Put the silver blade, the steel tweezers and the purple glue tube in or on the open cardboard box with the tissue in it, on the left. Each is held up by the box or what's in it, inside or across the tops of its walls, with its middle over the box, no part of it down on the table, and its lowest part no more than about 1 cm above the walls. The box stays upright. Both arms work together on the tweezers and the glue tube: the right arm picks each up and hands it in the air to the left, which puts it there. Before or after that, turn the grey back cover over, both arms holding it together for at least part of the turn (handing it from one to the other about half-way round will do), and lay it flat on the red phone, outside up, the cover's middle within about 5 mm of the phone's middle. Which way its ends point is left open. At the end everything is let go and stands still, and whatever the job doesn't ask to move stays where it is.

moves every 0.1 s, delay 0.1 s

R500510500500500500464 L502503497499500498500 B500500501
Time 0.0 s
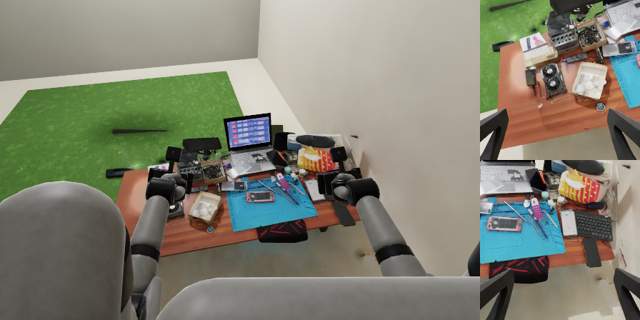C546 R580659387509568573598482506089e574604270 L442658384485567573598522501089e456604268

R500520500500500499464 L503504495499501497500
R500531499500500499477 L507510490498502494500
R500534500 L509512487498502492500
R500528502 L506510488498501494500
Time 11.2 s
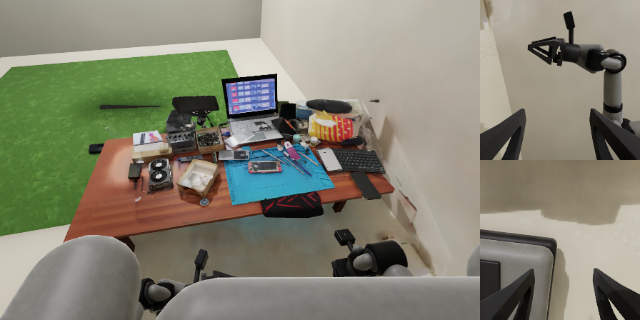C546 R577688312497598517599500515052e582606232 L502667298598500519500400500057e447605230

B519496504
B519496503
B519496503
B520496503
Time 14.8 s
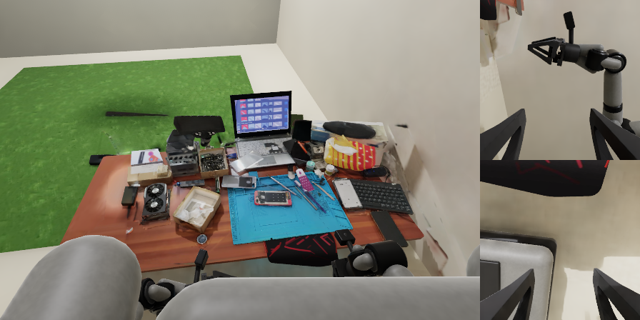C546 R577688312497598517599500514052e582605232 L503666298598500519500400500057e446604231

B520496503
B520496503
B519496504
B519496504
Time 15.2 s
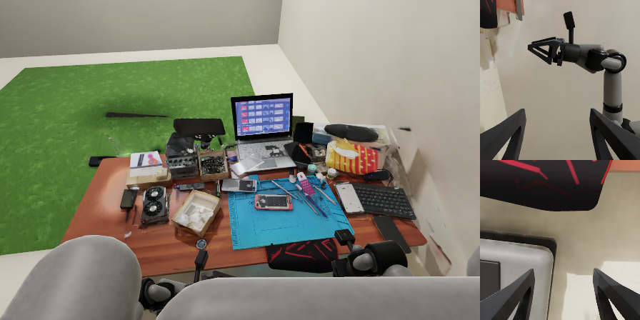C545 R575687314497598517599500514052e579605234 L500665301598500518500400500057e443603234

B519496504
B519496503
B520496503
B520496503
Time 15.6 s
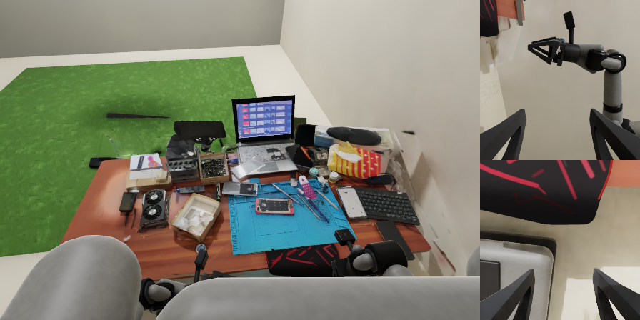C546 R579687313497598517599500515052e584605233 L504665299598500519500400500057e448603232

B520496503
B520495503
B519495504
B519495504
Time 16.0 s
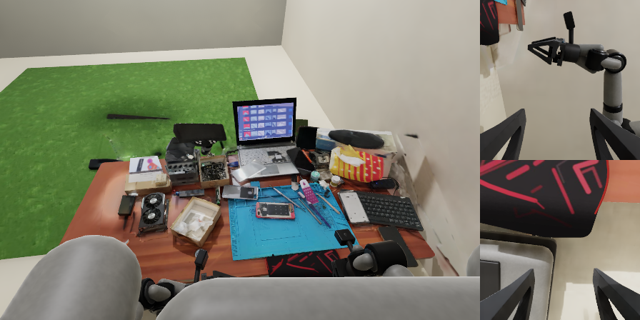C546 R577689312497598517599500514052e582607232 L503667299598500519500400500057e446606232

B519496504
B519496503
B520496503
B520496503
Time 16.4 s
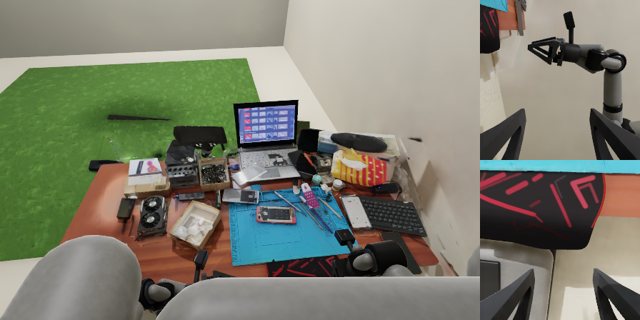C546 R575691311497598517599500515052e579609232 L500669298598500519500400500057e444607231

B520496503
B519496503
B519496504
B519496504
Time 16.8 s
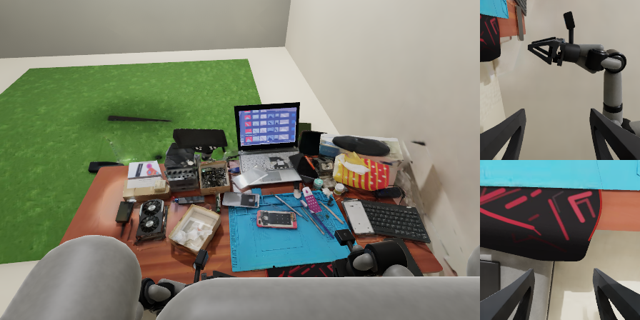C545 R580683313497598517599500513052e584600233 L505661301598500518500400500057e448599234

B519496504
B520496503
B520495503
B520495503
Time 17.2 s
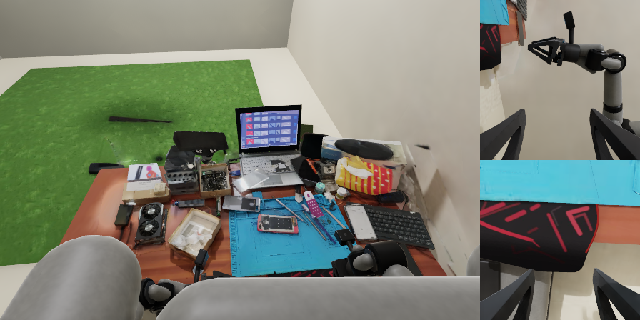C546 R577691314497598517599500515052e582608234 L502669300598500519500400500057e446607233

B519495504
B519496504
B519496503
B519496503
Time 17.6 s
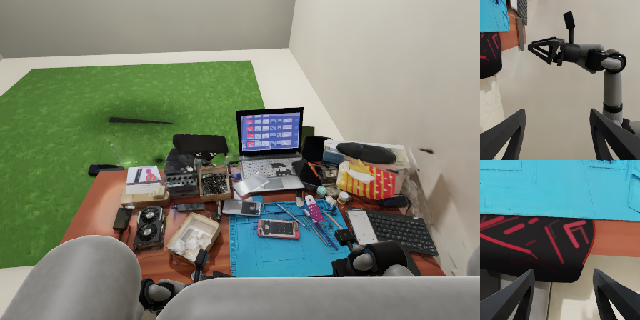C546 R578690314497598517599500515052e582607234 L503668300598500519500400500057e447606233

B520496503
B520496503
B520496504
B519496504
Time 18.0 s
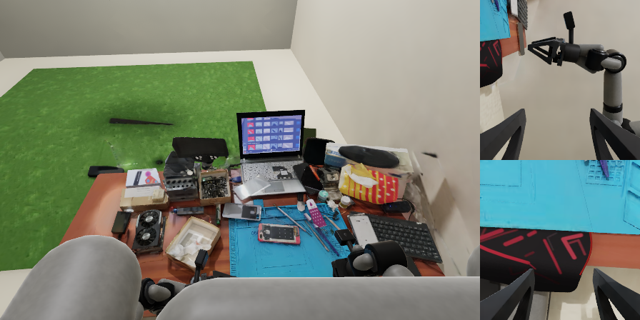C545 R577687313497598517599500514052e581605233 L502665300598500518500400500057e446604233

B519496503
B519495503
B519495503
B520495504
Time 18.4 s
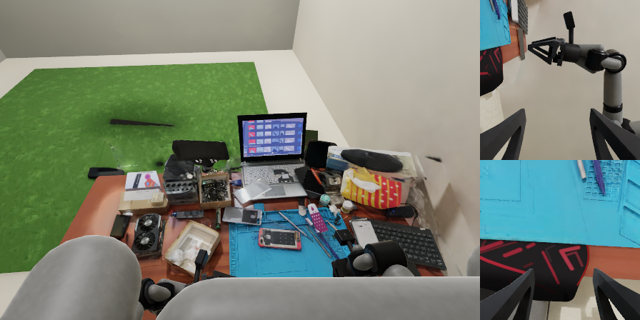C546 R577687312497598517599500514052e581604232 L502665299598500518500400500057e446603232

B520496504
B520496503
B519496503
B519496503
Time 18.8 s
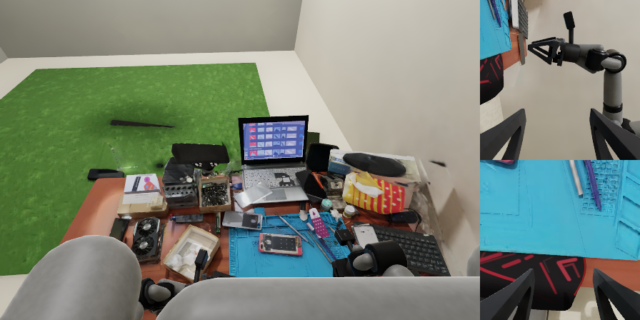C545 R578687313497598517599500515052e583604233 L503665300598500519500400500057e447603233

B519496504
B519496504
B519496503
B520496503
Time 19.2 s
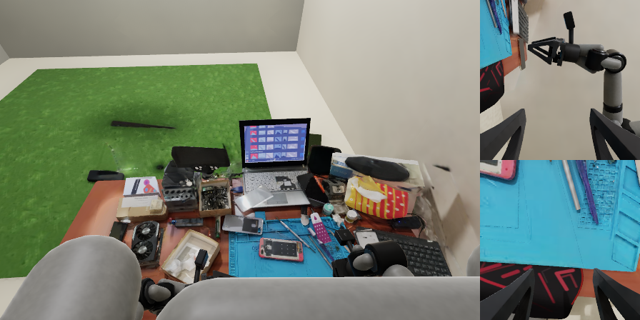C546 R577688310497598517599500513052e581606230 L502666297598500517500400500057e445605231

B520496503
B520495503
B520495504
B519495504
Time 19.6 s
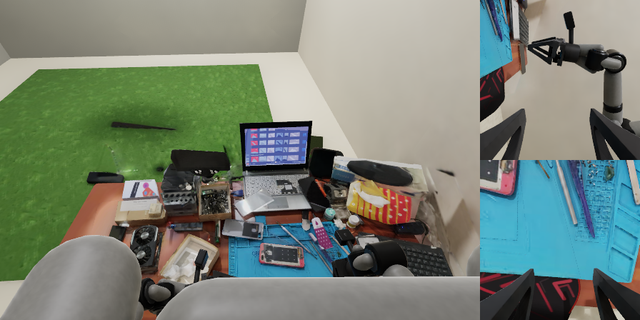C546 R575688311497598517599500514052e579606231 L500667298598500518500400500057e443605231

B519496504
B519496503
B519496503
B519496503
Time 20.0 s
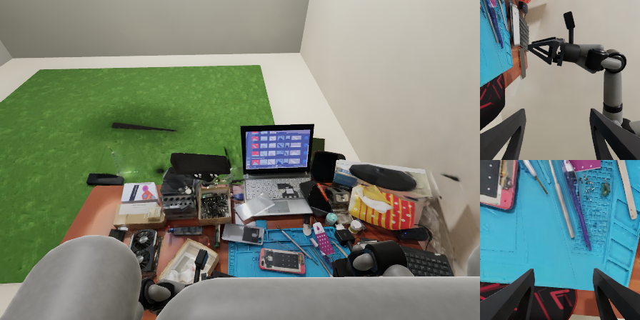C546 R577688314497598517599500514052e582605234 L502666300598500519500400500057e446604233

B520496503
B520496504
B520496504
B519496503
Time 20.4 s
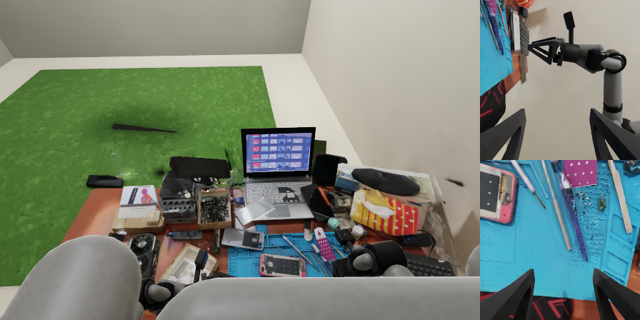C546 R578684314497598517599500515052e583602234 L503663301598500519500400500057e447601233

B519496503
B519496503
B519496504
B520496504
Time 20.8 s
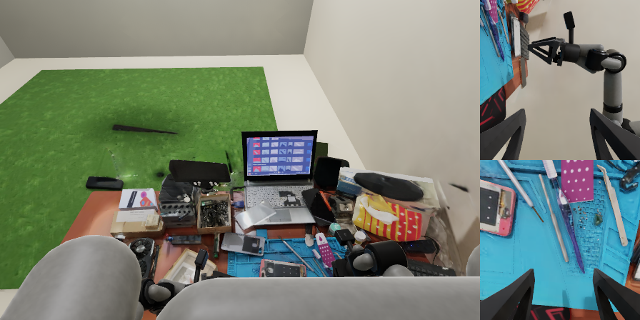C545 R576687315497598517599500514052e580605235 L501665302598500519500400500057e445604234

B520496503
B520496503
B519497503
B519497503
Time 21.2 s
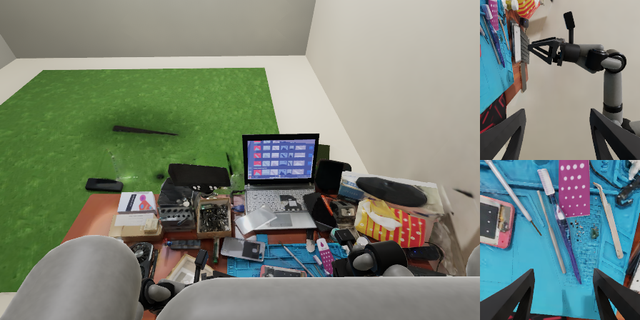C547 R576691310497598517599500514052e581609231 L502669297598500518500400500057e445607230

B519497504
B519497504
B520497504
B520497503
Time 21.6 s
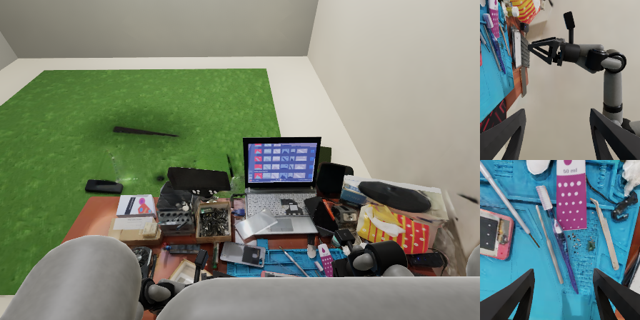C546 R579684315497598517599500516052e584601235 L504662301598500520500400500057e449600233

B520497503
B520497503
B520497503
B520498503
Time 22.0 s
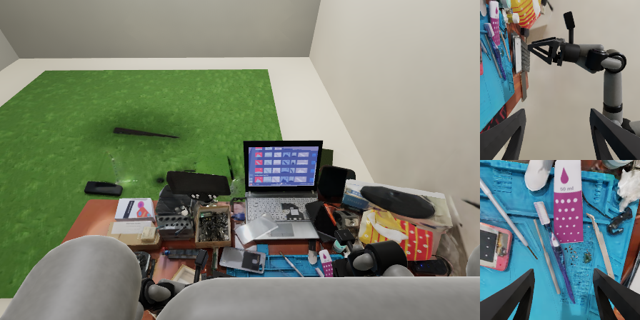C545 R575687314497598517599500514052e580604234 L501665301598500518500400500057e444603234

B520498504
B520498504
B519498503
B519498503
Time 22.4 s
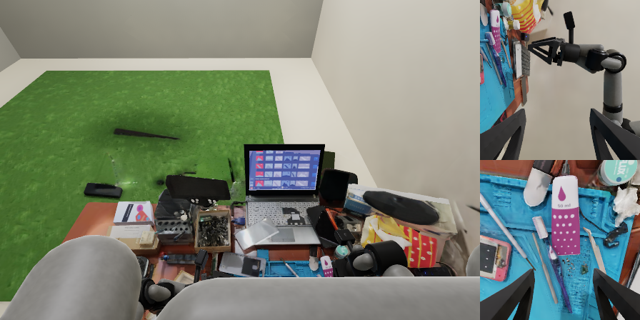C545 R573687313497598517599500514052e577605233 L498666300598500518500400500057e442604233

B519498503
B520498503
B520498503
B520498504
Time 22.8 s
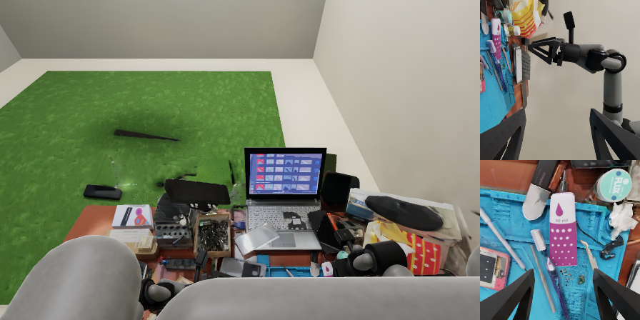C546 R575688310497598517599500514052e579606231 L500667298598500518500400500057e444605231

B520498504
B520498504
B520498503
B520498503
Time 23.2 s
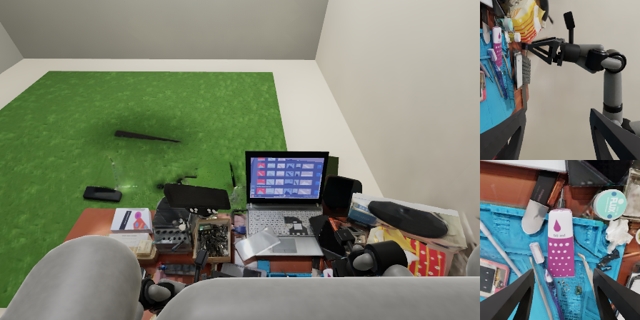C546 R576690316497598517599500514052e580608236 L501669303598500518500400500057e445607236

B515498502
B510499502
B505500501
hold
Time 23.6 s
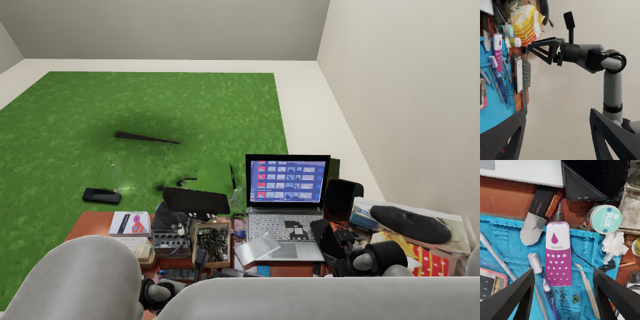C546 R577690314497598517599500515052e581607234 L502668300598500519500400500057e446606232

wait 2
R500507498
R499512498
R497525495
R497533494
R497537494
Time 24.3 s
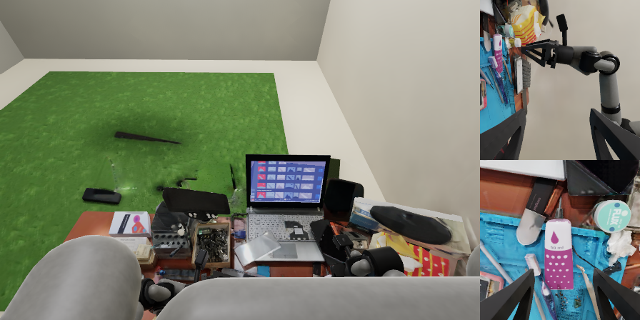C546 R576696311497599516599500515052e581608234 L502668300598500519500400500057e446606232

R497536498
R498522501
R497517502
R497518504
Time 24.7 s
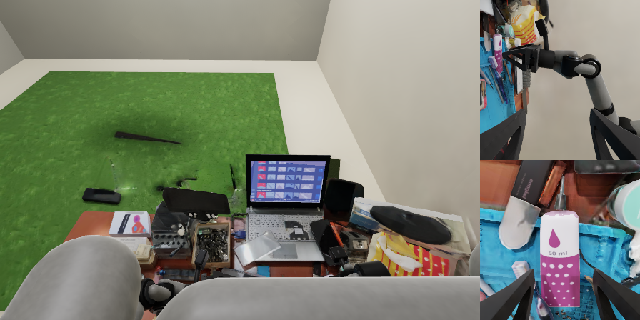C546 R576708309498599516599499515052e578609237 L502668300598500519500400500057e446606232

R497518501
R496513500
R498507503
R498504503
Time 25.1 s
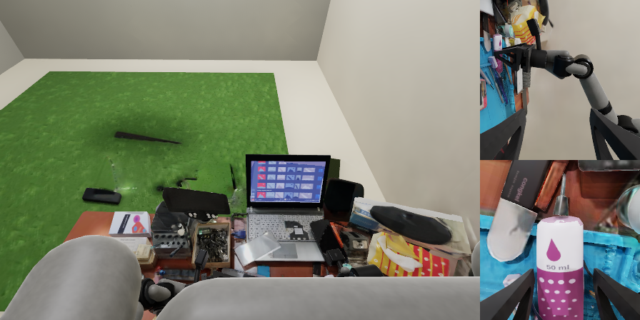C546 R576714309499599516599499515052e577610240 L502668300598500519500400500057e446606232

R497503502
R497502501
R497501502501499501479
R498501502501499501479
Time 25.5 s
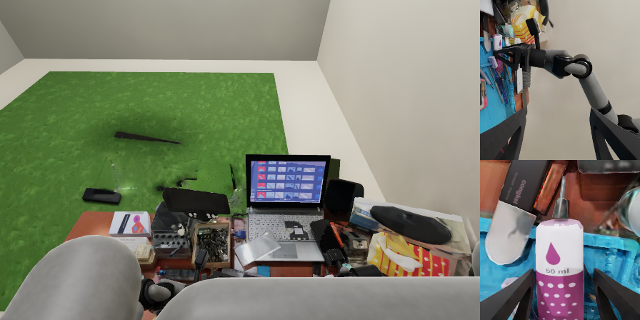C546 R576714309499599516599499514047e576610241 L502668300598500519500400500057e446606232

R498502501500499501488
R498502500500499501489
R498501500500499501489
hold
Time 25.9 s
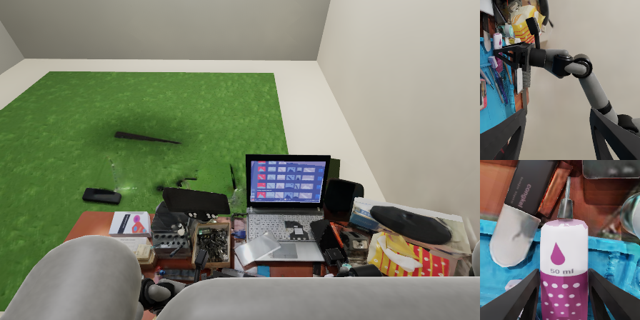C546 R576714310497599517599500515043e576610241 L502668300598500519500400500057e446606232

hold
R499502500
R500501500500497500490
R500501500500496500490
R502496500500496500490 L501502500
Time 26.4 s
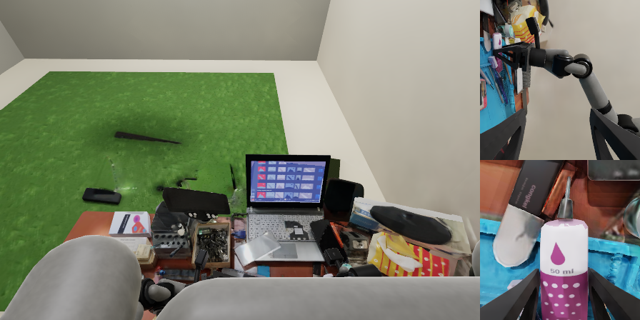C546 R575714310496599517598501517042e577609241 L502668300598500519500400500057e446606232

R504491500500495499490
R504481501500496499490
R502476499500497500490
R498474497499499503490
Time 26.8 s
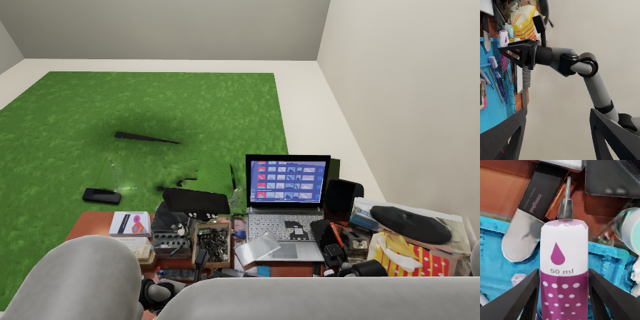C546 R575708312495598518597500524042e581608239 L502668300598500519500400500057e446606232

R496474495498500506490
R491477497498501509490
R486480498498502512490
R480485496498502516490 L501502500
